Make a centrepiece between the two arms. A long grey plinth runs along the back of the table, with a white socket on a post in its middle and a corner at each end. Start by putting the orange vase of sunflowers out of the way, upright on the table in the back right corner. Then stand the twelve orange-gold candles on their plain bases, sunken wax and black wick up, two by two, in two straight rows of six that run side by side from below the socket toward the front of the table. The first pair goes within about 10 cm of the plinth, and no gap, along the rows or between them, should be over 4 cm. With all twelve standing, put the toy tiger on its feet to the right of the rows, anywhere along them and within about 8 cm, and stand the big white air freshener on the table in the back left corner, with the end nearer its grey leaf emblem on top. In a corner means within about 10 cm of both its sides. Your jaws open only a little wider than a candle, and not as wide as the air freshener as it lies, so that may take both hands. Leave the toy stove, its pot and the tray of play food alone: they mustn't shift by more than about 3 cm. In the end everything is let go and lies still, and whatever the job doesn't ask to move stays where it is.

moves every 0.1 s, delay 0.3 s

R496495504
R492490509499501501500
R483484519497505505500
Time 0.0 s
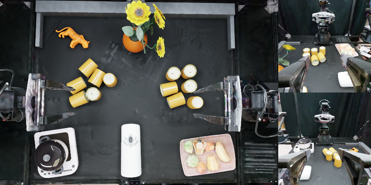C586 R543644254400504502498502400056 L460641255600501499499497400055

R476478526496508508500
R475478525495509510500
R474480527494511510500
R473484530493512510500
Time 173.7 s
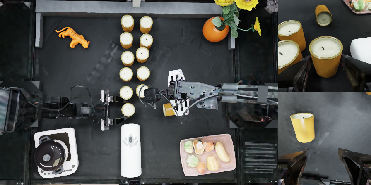C586 R545696263519598499514497401054 L496706248594533499499501400049

L501499498
L501499498
L500499497
L500499497
L500499498
L500498498
hold
L500499497
L500499498
L500498498
L500499498
L500499498
L500499498
L500499498
L500499498
L500498497
L500499498
L500499498
L500499498
L500499498500500499514
L500499498500500499507
L500500499500500500506
L501497499
L500498500
L500497500
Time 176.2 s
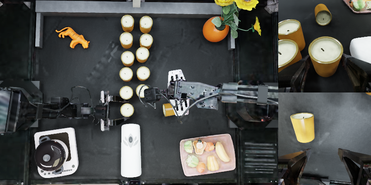C586 R545696263519598499514497401054 L495707248594534499499501400054

R497503493 L490486501
R495506485 L479476501
R495507486 L482476501
R493508481 L480478509506501502500
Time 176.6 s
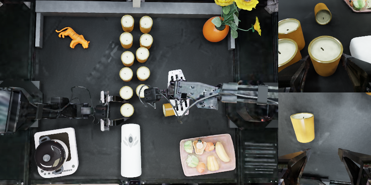C586 R544696263519598499514497401054 L494707248594535499499501400054

R492510478 L475479518513502507500
R493507483 L481483516511502505500
R492508481 L484489525511500507500
R491511480 L483493532515499510500
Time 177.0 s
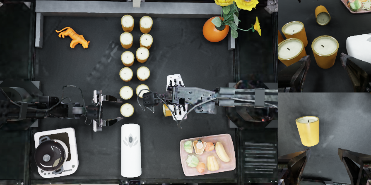C586 R543698258519598499513497401054 L487700249592538499496507400054

R493508484 L488494527511499508500
R494513487 L487495528510499509493
R495518488 L484496532513500511493
R496515490 L487495527511499508495
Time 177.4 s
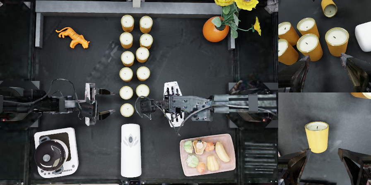C586 R541701252519598500513497401054 L481698258588548505494520402054

R498517493 L486496529510499509500
R501521496 L484497532512500512500
R502518497 L488496529509500509500
R504517497 L490493530509500510500
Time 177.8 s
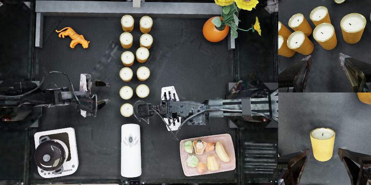C586 R539705250518598500513497401054 L477698266581557511490532406048

R504516497 L488492534511502512500
R505514497 L492491528508501509500
R504509497 L491492531508501511500
R505506497 L489492534509502514500
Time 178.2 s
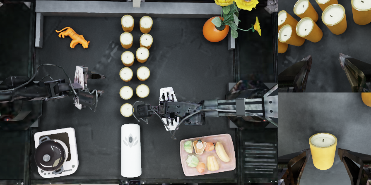C586 R539710250518598499513497401054 L471698276571568517482541411048

R505505497 L491493529507501510500
R504504498 L490492531504502511500
R504504497 L489492534504503514500
R504504497 L492492527502500509500
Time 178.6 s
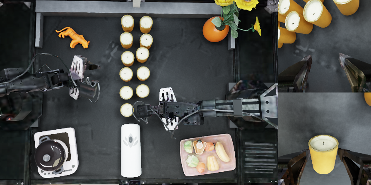C586 R539711250518598499513497401054 L466697285560577522472546415048

R504504497 L491492529502501511500
R504504497 L489492533502504515500
R504504497 L491494528501502512500
R504503498 L490494530500503512500
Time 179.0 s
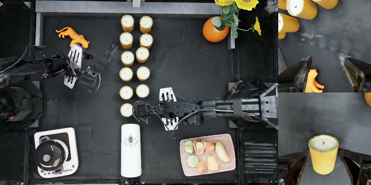C586 R539712250518598499513497401054 L462696293548585522461543419048

R503502499 L488494533499506515500
L484494540497507518500
L485494538496506517500
L489495528497504512500
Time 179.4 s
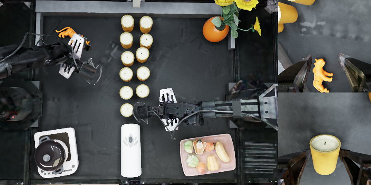C586 R539712249519598499514497401054 L457695303533593520448535422048

L492498523496504510500
L494500520496505509500
L495501519496504508500
L496500517497503506500
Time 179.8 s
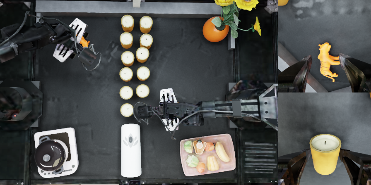C586 R540712249519598499513497401054 L452695313516598512438520424048

L498498512498502503500
L499500509498502503500
L500502508497503504500
L500504507496504504500
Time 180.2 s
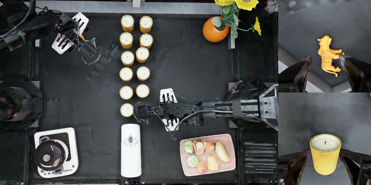C586 R540712249519598499513497401054 L450696317507600507433510427048

L500503507496503504500
L500503507497503504500
L501501507498502502500
R500500500500500500460 L501499506
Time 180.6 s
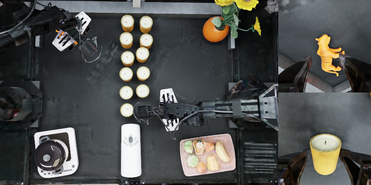C586 R540712249519598499513497401054 L449698318501600501429502429048

R500500500500500500460 L501497506
R500500500501500500460 L502496505
R500500500501500500460 L502496505
R500500500500500500460 L502495505
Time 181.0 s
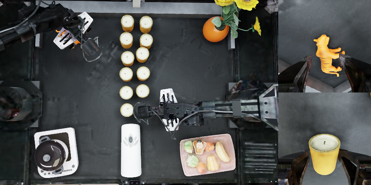C586 R540712249519598499514497401047 L449700318498600499428497431048

R499500501 L502495505
L502496505
L502495505
L502495505
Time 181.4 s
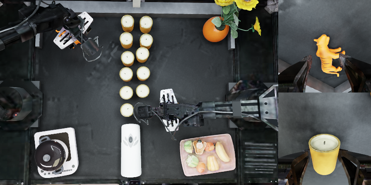C586 R540713249519598500513497401047 L449699318498600499428498431048

L502495505
L502495505
L502496505
L501496504
L501497503
L501497502
L501498501
L501497501
R499490500500500502490 L501498502
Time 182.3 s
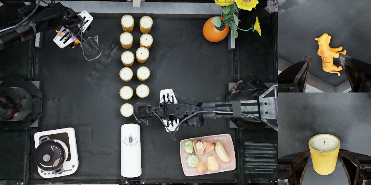C586 R540712249520598500514497401047 L449699319498600499428498431048

R499479500500501504490 L501498502
R497476500499501512490 L501498502
R494476500498502520490 L501498501
R494480500497503524490 L501497502
R493482500497503525490 L501498502
R491484500497503525490 L500498501
R490485500498503525490 L501498501
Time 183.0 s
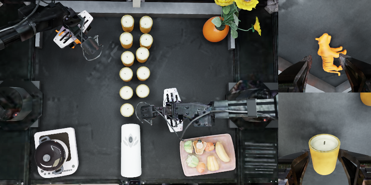C586 R539706249503600498513498401047 L449699319498600499428498431048

R488486500498503525490
R486487500497503524490 L500498501
R483488500497503524490 L500498501
R482490500497503524490 L500498501
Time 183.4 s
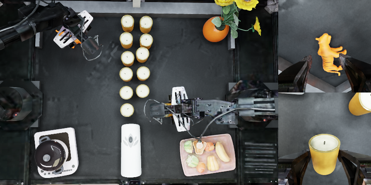C586 R536702249474596496510499401047 L449699319499600499428498431048

R480492499498503525490 L500498501
R478493499498504525490 L501498501
R477493500498504525490
R477495499498503525490 L500498501
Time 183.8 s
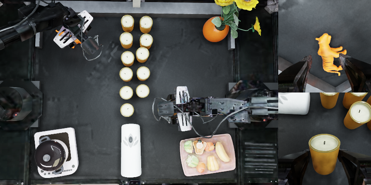C586 R530700249449586495508498400047 L449699319499600499428498431048

R477497497498502524490 L500498501
R477497493499499524490 L500498501
R476498494500500524490 L500498501
R476499494500501524490 L500498501
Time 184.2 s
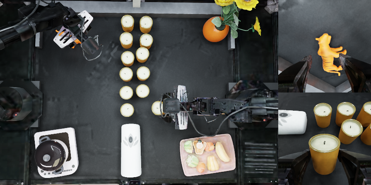C586 R522698251426567498501498400047 L449699319499600499428498431048

R478504494500502524490 L501498501
R481508495500502522490 L501498501
R489507495501501515490 L501498501
R494507496501500509490 L501498501
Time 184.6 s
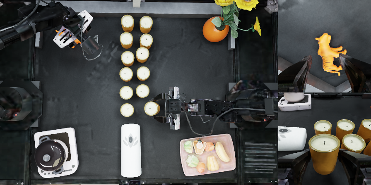C586 R513699250410544500499499400047 L449699319499600499428498431048

R496507495500499506490 L501498501
R496506495500499505490 L501498501
R496504495500499505490 L501498501
R496501495499499504490 L501498501
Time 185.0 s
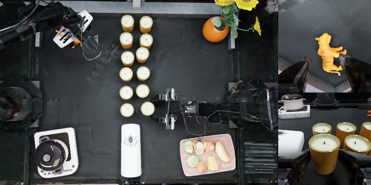C586 R511704251406533503498501400047 L449699319499600499428498431048

R497500495499499504490
R497500495499499503490
R498502495
R498504495
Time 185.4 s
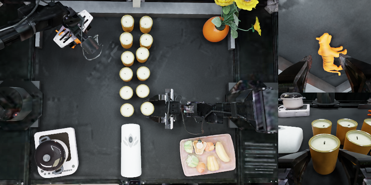C586 R511707251405531503498502400047 L449699319499600499428499431048

R499504495
R500503495
R502502495
R502503495
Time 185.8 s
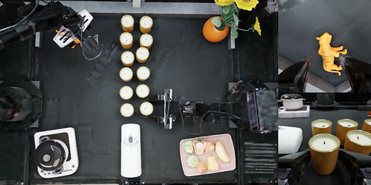C586 R509707251404528503497502400047 L449699319499600499428499431048

R502503495
R502504495
R502503495
R502503495
R502502495
R502503495
R502503495
R502502495
R502503495499499499514
R502503495499499499509
R502502495499499499507
R501498495
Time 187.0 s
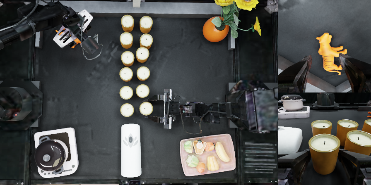C586 R509707251404528503497502400048 L449699319499600499428499431048

R501498494
R501498494
R501498495
R512486496
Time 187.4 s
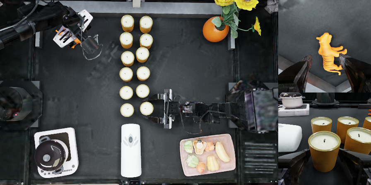C586 R510709250405530503497502400054 L449699319499600499428499431048

R523476496500499501500
R524473496508497498500
R520478497515496495500
R516484499518495493500
R515486499519495492500
R514487500518494492500
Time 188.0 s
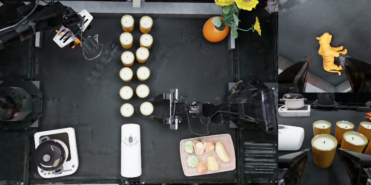C586 R516702251406533504500511401054 L449699319499600499428499431048

R514487501518494491500
R514488503517493490500
R515488504517493490500
R515487506516492490500
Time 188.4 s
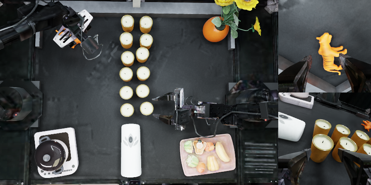C586 R520698252410542507509535407054 L449699319499600499428499431048

R514487508515492489500
R514487510514491489500
R513485509513490490500
R511483510512488491500
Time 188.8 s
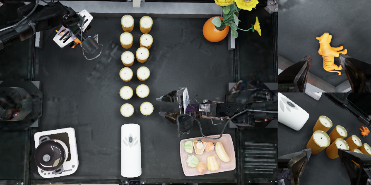C586 R525694253416553507527553419054 L449699319499600499428499431048

R510482509511487491500
R510482511511485491500
R510481511510483491500
R510481510507482493500
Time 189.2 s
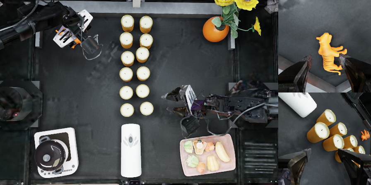C586 R531690256423563503546560435054 L449699319499600499428499431048

R510480510503483495500
R510479509502483497500
R510479509502481497500
R510480509501480499500
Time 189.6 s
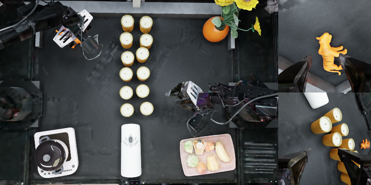C586 R536685260431572495567561458054 L449699319499600499428499431048

R510481509500480501500
R510481509498480504500
R509481509497480506500
R508481508495481508500
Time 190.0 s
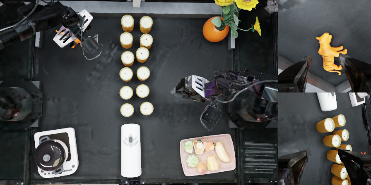C586 R540679263436574480577561481054 L449699319499600499428499431048

R508482508494482510500
R504487505495490507500
R500492503496497503500
R497496500
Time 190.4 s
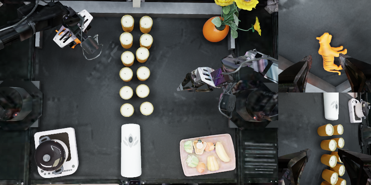C586 R544674266437567461573568500054 L449699319499600499428499431048

R497497500
R497497500
R497497500
R497498500
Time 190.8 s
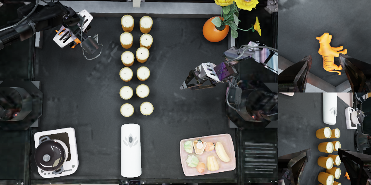C586 R545673267437565458571570500054 L449699319499600499428499431048

R496497501
R497498500
R498498500
R498499500
R498499500
R498499500
R498499500
R498499500
R498498500
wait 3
L500509500
L500517501
L500524499
L497527498
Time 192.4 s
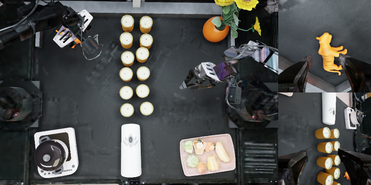C586 R545672267436564458571570500054 L450699320500600500428500431048

L497523497
L497520497
L496518497
L496517497
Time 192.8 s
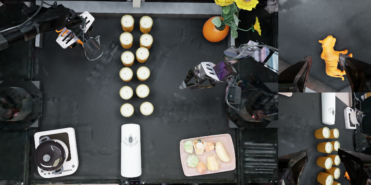C586 R545672267436564457571570499054 L450704321500600501428501431048

L496515497
L496515496
L496515496
L496514496
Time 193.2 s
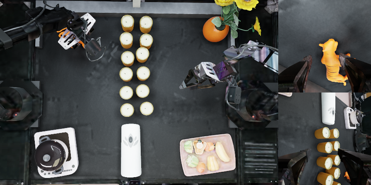C586 R545672267436564457571570499054 L450708321500600501428501431048

L496511496
L496509496
L496508496
L496507496
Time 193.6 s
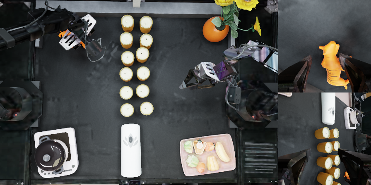C586 R545672267436564457571570499054 L451710321500600501428501431048

L496507496498501502460
L496507496498500502460
L496507496498500502466
L496506497499500502473
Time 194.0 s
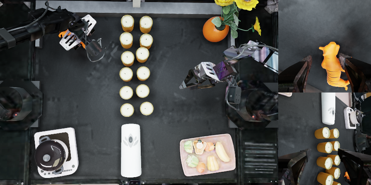C586 R545672267436564457571570499054 L451711321500600501428501431034

L496506497499500502473
L497506496499500502473
L497506496
L497506496
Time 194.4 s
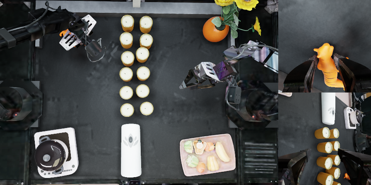C586 R545672267436564457571570499054 L450711321500600501428501431028

L497506496
L497506496
L497506496
L497506496
L497506496
L497506496
L498492496498501501490
L498479495499501500490
L503466494501505496490
L510458494504509491490
L512463493504510491490
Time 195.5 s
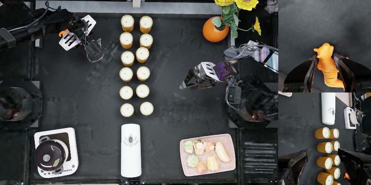C586 R545672267436564457571570499054 L449709319498600499428498431028

L518470487505510490490
L525475479505511490490
L526480476504511491490
L528485474504512491490
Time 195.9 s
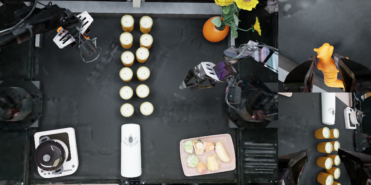C586 R545672267436564457571570499054 L452697319508600504422509438028

L529488473504512490490
L528490473504511490490
L529489473504512490490
L530489472504512490490
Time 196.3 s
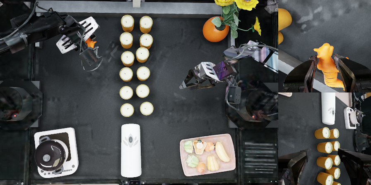C586 R545672267436564457571570499054 L462691311520598507416521450028

L529490474504511491490
L529490473504511490490
L530490472504512490490
L528490474504511490490
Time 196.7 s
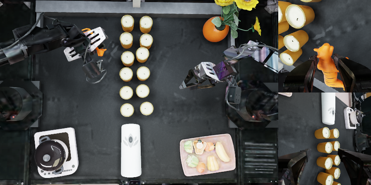C586 R545672267436564457571570499054 L472687303532594509413533463028

R491498508 L528490472504511490490
R482497516499500499500 L530489472505511490490
R479497519 L528490473504511491490
R476496522499500498500 L529490473504511490490
